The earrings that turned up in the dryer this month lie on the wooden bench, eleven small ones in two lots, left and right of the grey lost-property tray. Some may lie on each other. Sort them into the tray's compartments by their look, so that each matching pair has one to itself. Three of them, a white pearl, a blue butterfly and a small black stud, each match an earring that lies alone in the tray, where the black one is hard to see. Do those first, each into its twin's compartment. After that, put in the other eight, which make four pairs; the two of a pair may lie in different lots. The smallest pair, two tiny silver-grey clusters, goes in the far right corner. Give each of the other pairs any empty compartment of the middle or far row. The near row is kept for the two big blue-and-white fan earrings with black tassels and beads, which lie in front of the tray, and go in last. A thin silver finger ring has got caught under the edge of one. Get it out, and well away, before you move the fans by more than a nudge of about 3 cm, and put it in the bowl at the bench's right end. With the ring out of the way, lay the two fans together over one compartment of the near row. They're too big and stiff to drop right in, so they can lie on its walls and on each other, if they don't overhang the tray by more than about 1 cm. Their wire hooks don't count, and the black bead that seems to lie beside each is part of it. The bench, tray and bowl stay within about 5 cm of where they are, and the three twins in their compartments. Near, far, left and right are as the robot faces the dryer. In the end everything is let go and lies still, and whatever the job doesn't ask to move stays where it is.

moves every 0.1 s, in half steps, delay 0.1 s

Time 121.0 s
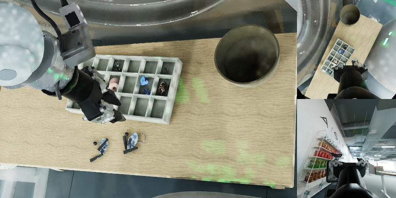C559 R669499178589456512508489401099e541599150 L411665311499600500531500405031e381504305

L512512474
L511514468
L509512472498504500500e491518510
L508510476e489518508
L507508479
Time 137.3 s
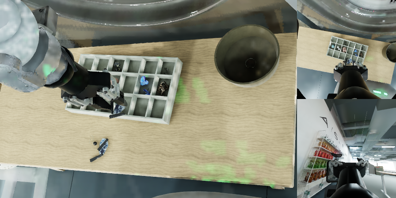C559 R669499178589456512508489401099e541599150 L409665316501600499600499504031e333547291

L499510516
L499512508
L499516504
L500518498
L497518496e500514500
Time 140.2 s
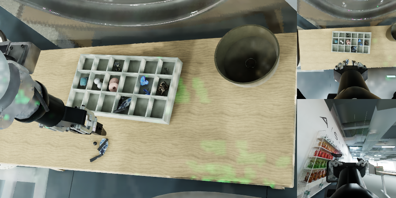C559 R669499178589456512508489401099e541599150 L397666304501600499598499482032e322547277

L490508479500504500500
L493508481498504500500e497490496
L493506485e500488500
L495502495502504500500
L497500496
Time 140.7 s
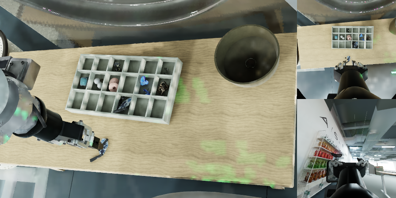C559 R669499178589456512508489401099e541599150 L394669299500600498598500478032e321547275

L496502490500504500500
L499500494
hold
hold
hold
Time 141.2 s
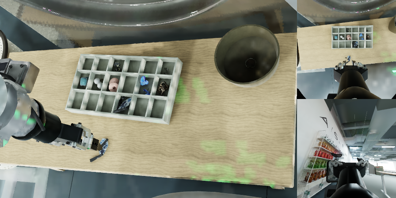C559 R669499178589456512508489401099e541599150 L394669299500600499597500476032e320547275

L502516498
L502534498
L497536496
L497530494
L500520498
L498514498e511490518
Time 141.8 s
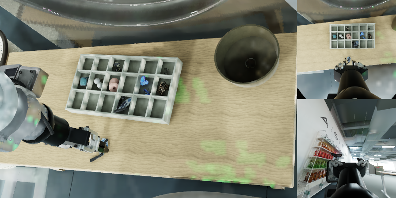C559 R669499178589456512508489401099e541599150 L394675299500600499597499476032e322548277

L498510500e511488516
L499502508
L499502508502498500481
L499502508502498500481
L495502507500498500486
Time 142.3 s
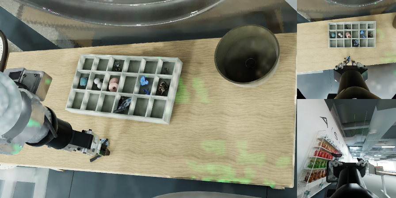C559 R669499178589456512508489401099e541599150 L394677298501600499597499476022e323547280

L496502503500500500495
L498494502500500500495e503490504
L498486502500500502495e500486500
L501454504500500502505
L505426505
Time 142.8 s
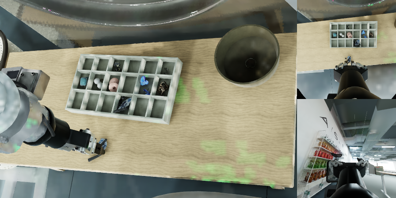C559 R669499178589456512508489401099e541599150 L393675298499600498597500477018e323546279

L508446511
L507476515505498495500
L503494506
L502496502e503492504
L504498501e505490507
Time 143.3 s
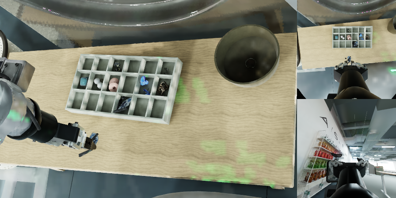C559 R669499178589456512508489401099e541599150 L393667298500600499597499477018e320543275

L505494505
L502498502
hold
hold
hold
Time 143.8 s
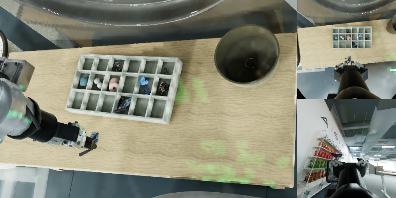C559 R669499178589456512508489401099e541599150 L394667299501600499597499477018e321542275

hold
hold
hold
hold
hold
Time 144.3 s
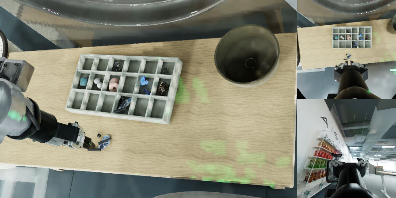C559 R669499178589456512508489401099e541599150 L394667299501600499597499477013e321542276

L513488516500506502500
L526474532500510502500
L540472556502512500500
L545480563502512500500
L537486551500510500500e548468557
L534498543500510502500e552468556
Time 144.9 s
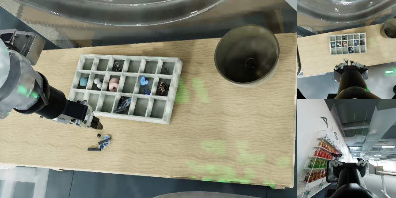C559 R669499178589456512508489401099e541599150 L401663307501600498595498470013e327539284

L528504546502510502500
L529506540502508502500
L516506522
L515508514498506500500e531482527
L515510514498508500500e533480527
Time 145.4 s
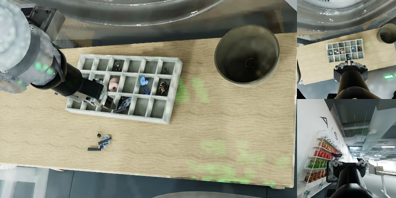C559 R669499178589456512508489401099e541599150 L407664315500600499593499464013e336535293

L512506520502508502500
L511504516502506500500
L503510506e521486515
L500514500e523484516
L499510504
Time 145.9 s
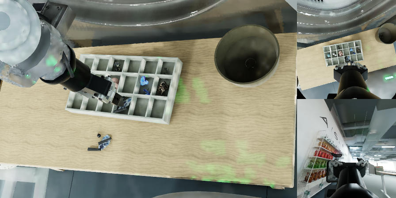C559 R669499178589456512508489401099e541599150 L409666317501600498592498461013e342532298

L501508506
L498510502
L498508498498500502514e514492510
L500506498498500502511e514490508
L502500502500500500508
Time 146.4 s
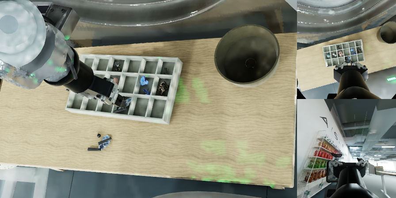C559 R669499178589456512508489401099e541599150 L409668317500600498592499460019e344531299

hold
hold
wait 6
L500482500
L500464500
L498444490502502500537
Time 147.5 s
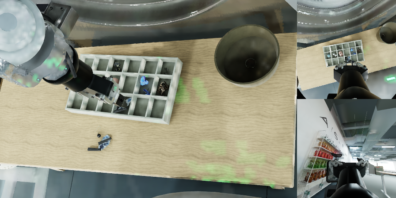C559 R669499178589456512508489401099e541599150 L409666317500600498592499461023e344529299

L498430478502502500537e487444470
L495424446502500500528e477436457
L493416432504500499511
L498446454
L504476489
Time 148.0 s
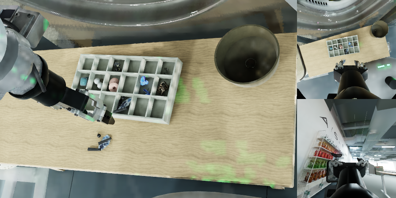C559 R669499178589456512508489401099e541599150 L407651306499600498592500460060e339519291

L500494502
hold
hold
L499500496
hold
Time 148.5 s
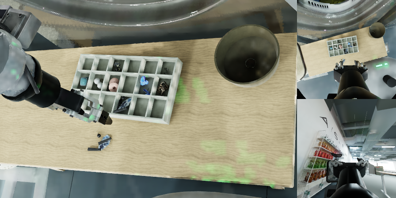C559 R669499178589456512508489401099e541599150 L407649306500600499592500461060e337518289

hold
hold
L489524498500494500476
L481546495500488500476
L471564487498486500481
L471564485496488501494
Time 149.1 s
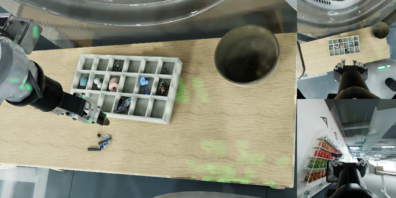C559 R669499178589456512508489401099e541599150 L405654306500600500594500465040e337521289

L473556484496488501500
L484534491498492500500
L482526491
L481524495500496500500
L479524493500492500500e493506497
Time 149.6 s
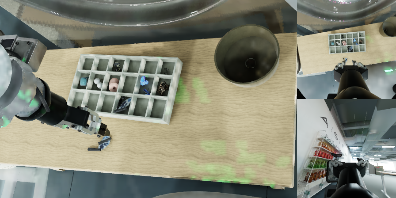C559 R669499178589456512508489401099e541599150 L400664304500600499596500471037e335526290

L483518493
L485514496
L490512502500496500500
L490512500
L487514496
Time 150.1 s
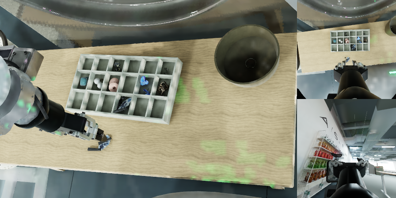C559 R669499178589456512508489401099e541599150 L397667302500600499597500475037e334527289

L487514498500496500500
L492508499
L496504501
hold
hold
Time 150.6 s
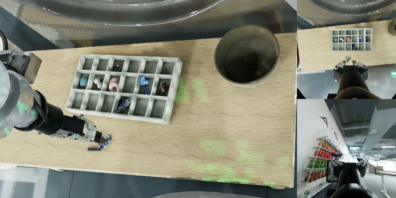C559 R669499178589456512508489401099e541599150 L395669302500600499597500477037e333529288

L500520500
L500538500
L499538496
L499530494
L502520498
L502516500
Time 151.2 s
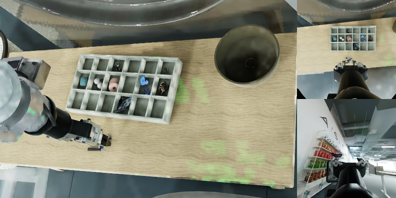C559 R669499178589456512508489401099e541599150 L395675302500600499597500477037e335532291

L502510500
L502506500
L502504502500502500480
L502504502500502500480
L498504502500500500485
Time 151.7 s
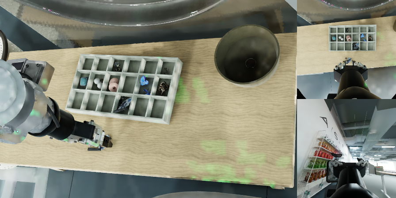C559 R669499178589456512508489401099e541599150 L395677302500600499597499477028e336533292

L496504503500500500493
L496496503500500500493
L496488503500500500493
L498456502
L502428502
